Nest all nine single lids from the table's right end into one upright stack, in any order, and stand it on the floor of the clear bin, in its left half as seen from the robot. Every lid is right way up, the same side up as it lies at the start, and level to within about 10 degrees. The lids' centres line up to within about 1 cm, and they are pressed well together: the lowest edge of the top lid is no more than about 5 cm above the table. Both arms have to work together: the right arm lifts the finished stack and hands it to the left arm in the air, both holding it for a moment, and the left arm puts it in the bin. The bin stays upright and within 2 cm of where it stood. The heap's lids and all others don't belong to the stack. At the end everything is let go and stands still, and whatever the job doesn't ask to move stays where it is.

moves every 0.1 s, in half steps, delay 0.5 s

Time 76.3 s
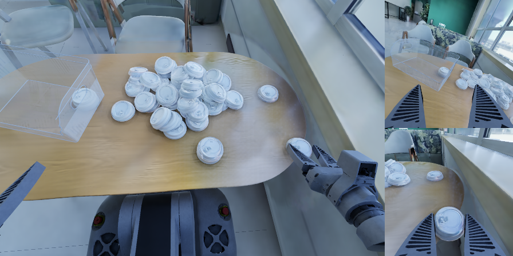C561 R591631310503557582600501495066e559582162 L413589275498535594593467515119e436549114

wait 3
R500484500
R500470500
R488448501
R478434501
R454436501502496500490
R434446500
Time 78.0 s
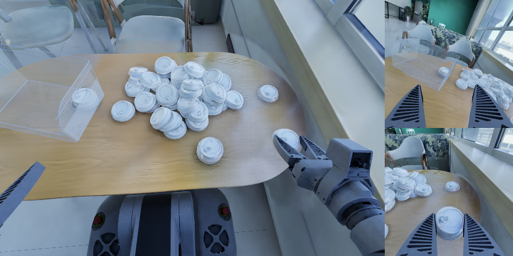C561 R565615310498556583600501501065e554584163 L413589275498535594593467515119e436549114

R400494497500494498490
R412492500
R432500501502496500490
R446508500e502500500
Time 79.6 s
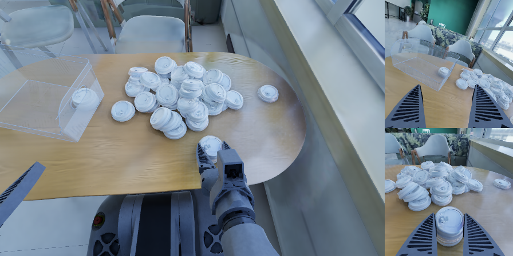C561 R516623307491556582599501511065e545584159 L413589275498535594593467515119e436549114

R511460513
R520466523
R535480538
R547490551
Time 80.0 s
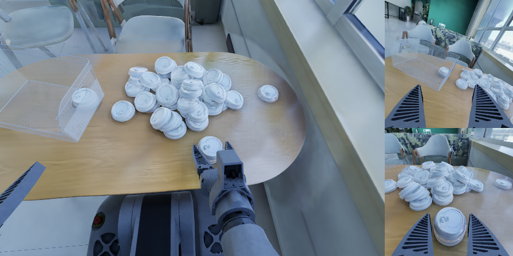C561 R516622307490556582599501511090e544585160 L413589275498535594593467515119e436549114

R560496562500502500500
R567496571
R577496581e544510585
R584496588500502500500e556504588
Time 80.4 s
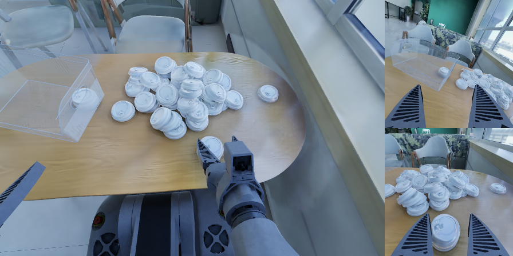C561 R521616311490556582599501511090e544587166 L413589275498535594593467515119e436549114

R590492592
R592486596
R592486594502502502500
R590486592
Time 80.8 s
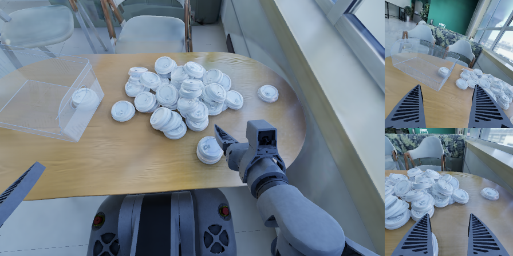C561 R536617324491557582600501510090e549589179 L413589275498535594593467515119e436549114

R583492584
R581496580502502500500
R571506569
R558512560
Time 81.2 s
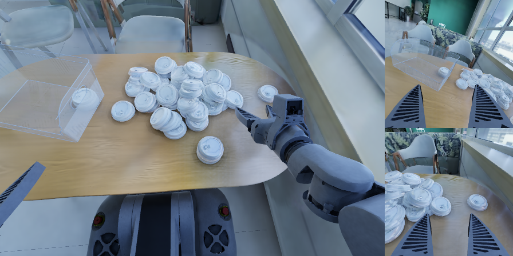C561 R555617342493557582600501508090e559588196 L413589275498535594593467515119e436549114

R541512541502502500500
R528508528
R509502515
R503496508
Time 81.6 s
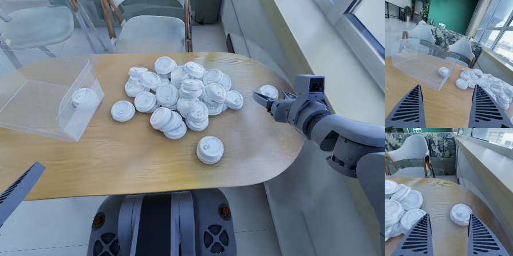C561 R570619357493557582600502507090e566584208 L413589275498535594593467515119e436549114

R500494506
R500496504
R498494504
R498496502
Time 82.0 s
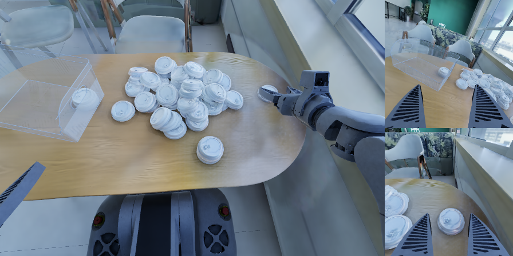C561 R576622362494557582600502506090e568582212 L413589275498535594593467515119e436549114

R498496502
hold
hold
R499510510
R501520520
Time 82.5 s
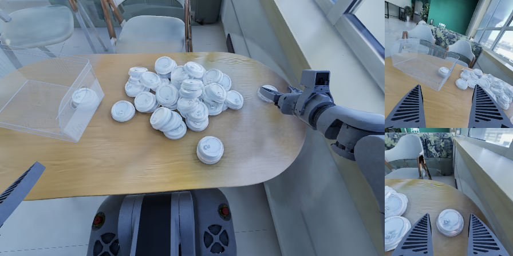C561 R576622363494557582600502506090e568582213 L413589275498535594593467515119e436549114

R504530528
R504538532
R503534520
R501524508
R500514502
R498506500
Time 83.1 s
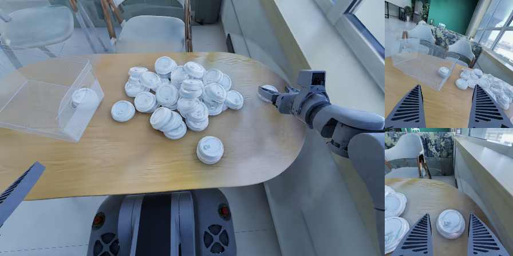C561 R576626366493557582600502507090e568582215 L413589275498535594593467515119e436549114

R498500500500500500465
R498500500500500500465
R498502500500500500484
R500502500500502500490
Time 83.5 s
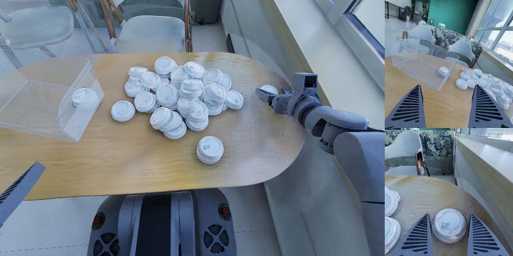C561 R577631369494556582600502507090e566582217 L413589275498535594593467515119e436549114

R500502500500502500491
R500500500500500500491
hold
hold
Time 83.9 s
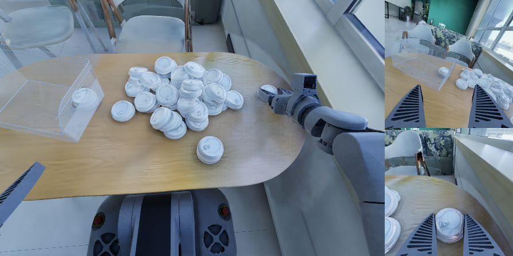C561 R576631369493556582600502507065e566582217 L413589275498535594593467515119e436549114

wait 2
R502486500
R502472500
R496448494
R487434489
R468438470
R455446455
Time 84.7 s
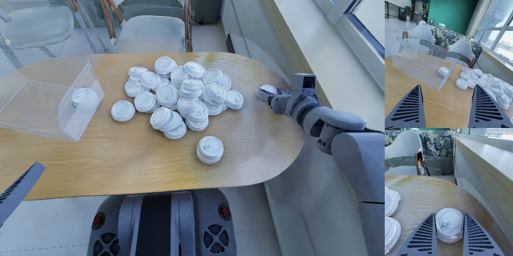C561 R576631369494556582600502507065e566582217 L413589275498535594593467515119e436549114

R434472437
R427492427498496502490
R414508414
R412512408
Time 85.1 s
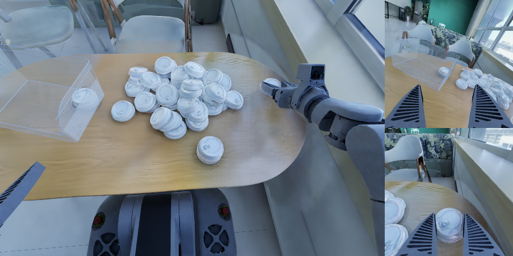C561 R574618367495556583600501506065e566582216 L413589275498535594593467515119e436549114

R402512401498496502490
R399512397e468516408
R399514397e470510406
R405512397498496502490
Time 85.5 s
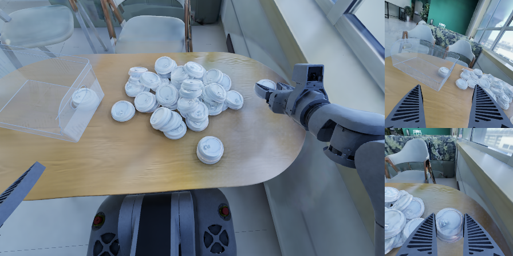C561 R561612354494555583600500507065e562586207 L413589275498535594593467515119e436549114

R406510403
R414508408
R429504421500498502490
R437504430e497484428
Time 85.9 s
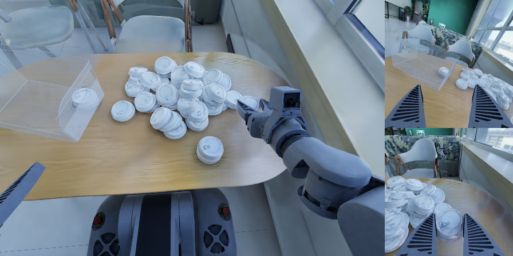C561 R542613335493555583600500508065e554589191 L413589275498535594593467515119e436549114

R452512443
R461516455
R482526475
R493536487
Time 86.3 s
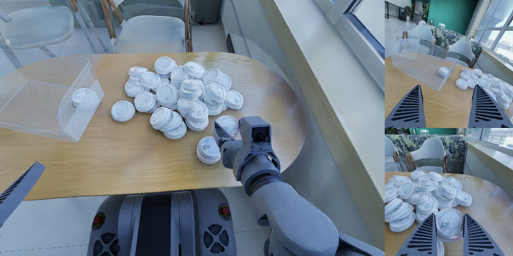C561 R524613317490555583599501511065e549589175 L413589275498535594593467515119e436549114

R499536492
R498530494
R498516496
R498508496
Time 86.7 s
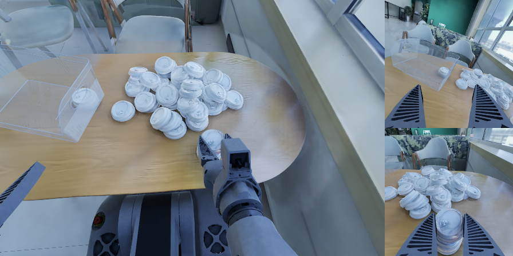C561 R516616309490555583599501511065e549586165 L413589275498535594593467515119e436549114

R498504496
R498502496
R498502498
hold
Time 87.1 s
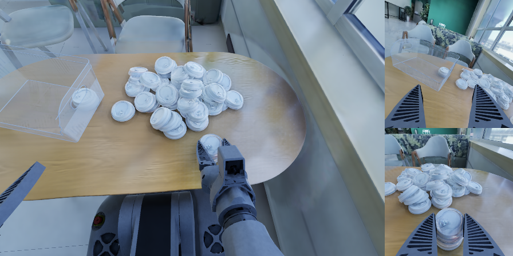C561 R516621308490555583599501511065e551585163 L413589275498535594593467515119e436549114

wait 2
R498500498500498500527
R498498498500498500527
R502476500500500500517
R504458502
R505456510502496502500
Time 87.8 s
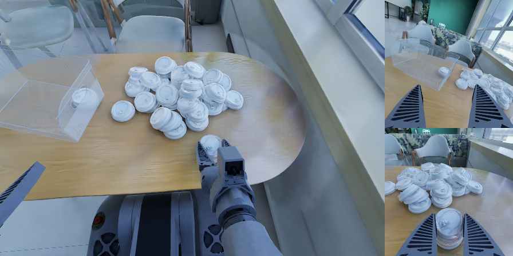C561 R516621308490556583599501511065e551585162 L413589275498535594593467515119e436549114

R511462517502492502500
R520478523500488502500
R526490530502484504500
R536498536502478506500e586484532
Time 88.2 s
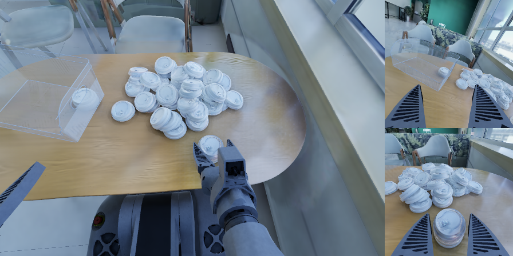C561 R516618307490556582599501511090e551585164 L413589275498535594593467515119e436549114

R541500541502476506500e598476537
R549502549500474506500
R548500553500470506500
R552494566504470506500
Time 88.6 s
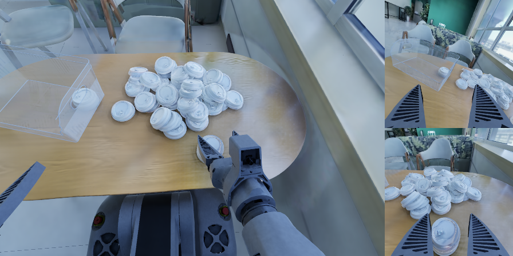C561 R520613312482555582598504519090e557585169 L413589275498535594593467515119e436549114

R549494570503470508500
R553490578504470506500
R548486583504470504500
R542484585506472504500
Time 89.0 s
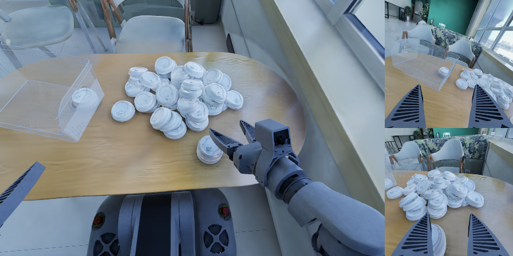C561 R529614321463554576592510538090e573580178 L413589275498535594593467515119e436549114

R542478589506474506500
R538478585506476506500
R536474587508480507500
R527484578508484505500
